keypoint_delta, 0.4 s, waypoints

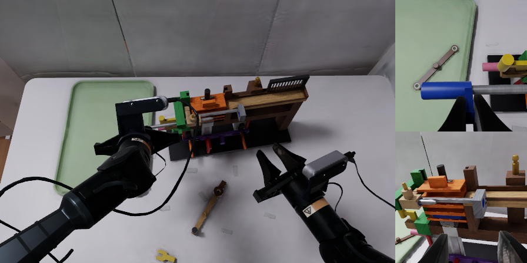R 149 613 230, -47 15 87, 88 16 45, 36. L -125 627 281, -11 76 64, 99 1 16, 6. Camera 864, 0 91 41, 100 0 0

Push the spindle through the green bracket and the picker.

R500502499496501497504501501 L528499504496501500505501501
